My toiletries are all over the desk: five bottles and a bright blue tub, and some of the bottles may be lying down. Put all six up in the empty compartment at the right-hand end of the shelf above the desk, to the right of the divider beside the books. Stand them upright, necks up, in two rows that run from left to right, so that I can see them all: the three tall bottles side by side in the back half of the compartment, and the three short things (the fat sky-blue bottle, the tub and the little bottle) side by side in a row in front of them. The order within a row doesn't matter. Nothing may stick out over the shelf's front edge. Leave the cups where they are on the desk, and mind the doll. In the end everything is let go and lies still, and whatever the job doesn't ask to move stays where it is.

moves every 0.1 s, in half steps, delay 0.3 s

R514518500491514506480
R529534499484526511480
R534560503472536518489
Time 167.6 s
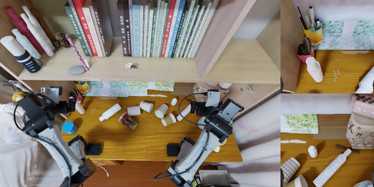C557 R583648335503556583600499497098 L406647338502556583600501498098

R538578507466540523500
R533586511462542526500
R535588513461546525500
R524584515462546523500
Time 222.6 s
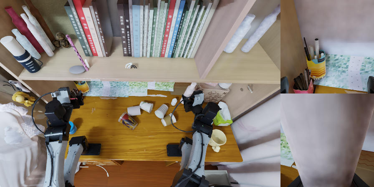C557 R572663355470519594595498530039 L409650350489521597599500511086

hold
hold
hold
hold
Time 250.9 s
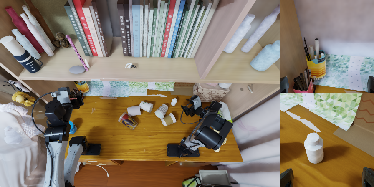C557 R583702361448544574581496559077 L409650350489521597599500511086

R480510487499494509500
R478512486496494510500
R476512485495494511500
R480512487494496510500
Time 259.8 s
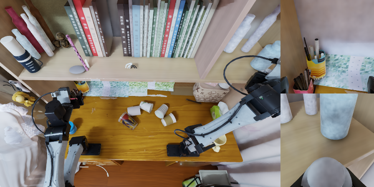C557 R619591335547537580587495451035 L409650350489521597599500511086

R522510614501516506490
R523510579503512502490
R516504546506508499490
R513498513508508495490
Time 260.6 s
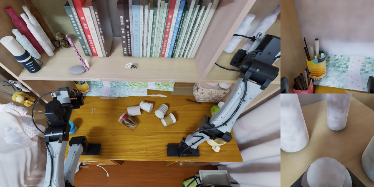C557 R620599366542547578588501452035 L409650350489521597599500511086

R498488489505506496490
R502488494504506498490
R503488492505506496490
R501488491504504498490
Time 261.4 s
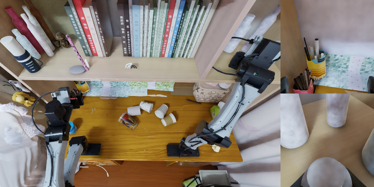C557 R619600365544544578587501451035 L409650350489521597599500511086

R496488495
R496490495
R498496496
hold
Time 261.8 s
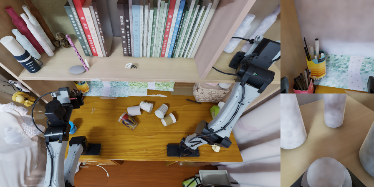C557 R620600364545544577586500450035 L409650350489521597599500511086

hold
hold
hold
hold
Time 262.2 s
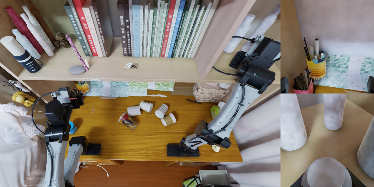C557 R619598364546543578586500449035 L409650350489521597599500511086

hold
R500504500
R502506501503500499490
R503510499
R502512501500500500490
R506502506501500498522
R508502510501500498522
R508502510501500498520
R507506507
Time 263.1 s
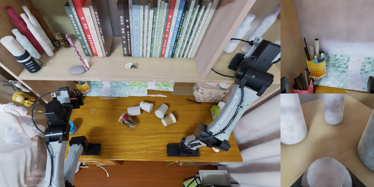C557 R618600362546544578586500449035 L409650350489521597599500511086

R507510507
R507512507
R487520480491498506500
R463524453487494509500
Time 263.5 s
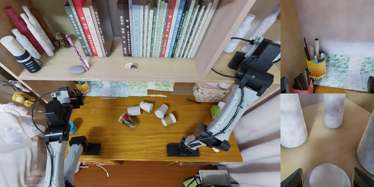C557 R619598363546542578586500449055 L409650350489521597599500511086

R436506422490486508500
R418486398497478505500
R431474399504474500536
R449470413509470496536
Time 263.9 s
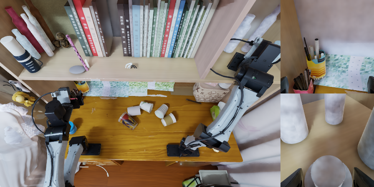C557 R617599360545543578587500450055 L409650350489521597599500511086

R476486433509470494518
R495498452508470495500
R505518463507474497500
R505528465506478502500
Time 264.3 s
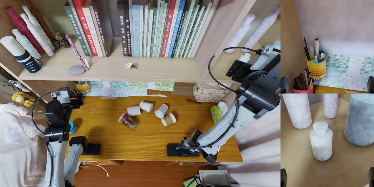C557 R611592342544536582588499453091 L409650350489521597599500511086

R503534469504486505500
R503526473504494505500
R493522489503492507500
R488516500503490507500
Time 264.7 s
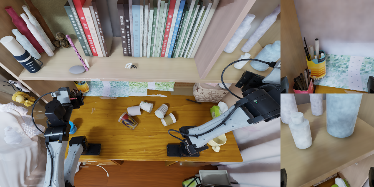C557 R616593332544533583588499453091 L409650350489521597599500511086

R489510507503490507500
R491512506502492508500
R494512506502494508500
R494510506500494507500
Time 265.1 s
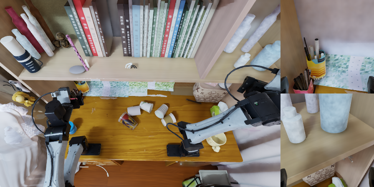C557 R618595327545531584588498453091 L409650350489521597599500511086

R495510504500496507500
R496506502500496507500
R499506502
hold
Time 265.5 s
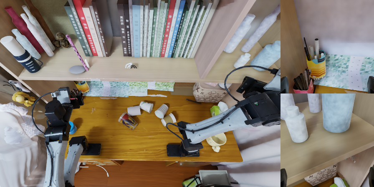C557 R617596328543531585589500454091 L409650350489521597599500511086

hold
R498496499
R498496499
R498496499
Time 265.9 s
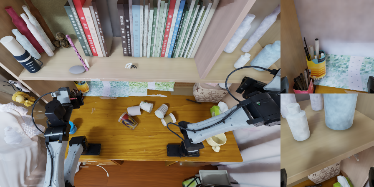C557 R617597328541532585590503456091 L409650350489521597599500511086

hold
hold
R493504496504490490500
R483510494507480481500
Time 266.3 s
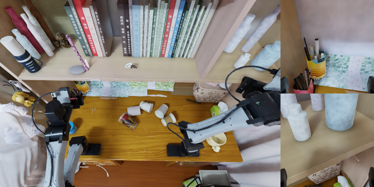C557 R617596328541532585590502456091 L409650350489521597599500511086

R478538493508474479500
R473556497509470478500
R472576506510470480500
R476588511508474484500
R464600531506466487500
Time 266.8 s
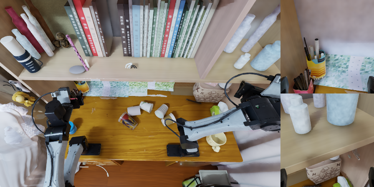C557 R616600326539529587591501459091 L409650350489521597599500511086

R453606548504458486500
R433608564502450489500
R424606568499448490500
R415594567498450492500
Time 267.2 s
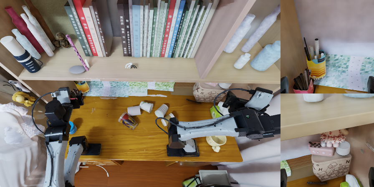C557 R612616326529525592595501470091 L409650350489521597599500511086

R413590563494454494500
R409578558493458496500
R408564555493462496500
R407550553493466496500
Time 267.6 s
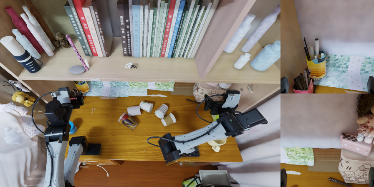C557 R594637338494525597600500507091 L409650350489521597599500511086

R407542553494468494500
R405532549499470494500
R403528548500472496500
R394520544502474497500
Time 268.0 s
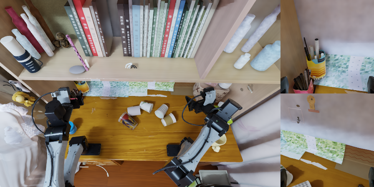C557 R576647345467528590594500534091 L409650350489521597599500511086

R385514543504474498500
R374512541506474499500
R366512540504474500500
R358514533505476503500
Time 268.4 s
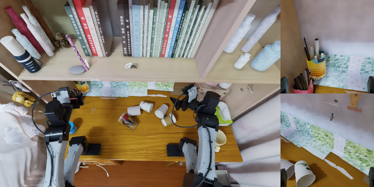C557 R552653350441531575579500562091 L409650350489521597599500511086

R352514527505476503500
R349514518507480504500
R349508511508480505500
R346502504509482508500
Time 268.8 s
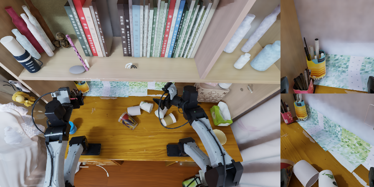C557 R526658351424534556560502580091 L409650350489521597599500511086

R346496504510482511500
R342486499513484513500
R340482495514484516500
R338486490514484519500
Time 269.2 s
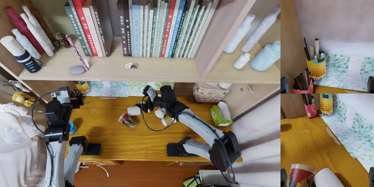C557 R500667348416539537542505590091 L409650350489521597599500511086

R339492485513484517500
R342500480512486519500
R341502475512486519500
R341506470510486521500
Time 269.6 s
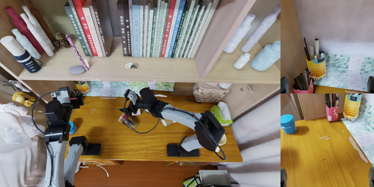C557 R474673343411538523527505596091 L409650350489521597599500511086

R342510469510486521500
R346516463509486523500
R349522458508484524500
R352532453507484526500
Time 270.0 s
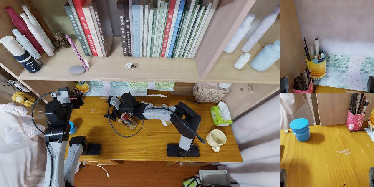C557 R449680336407535511513504599091 L409650350489521597599500511086

R357540449507482526500
R371550449506482525500
R386556449504482524500
R416550461502488520500
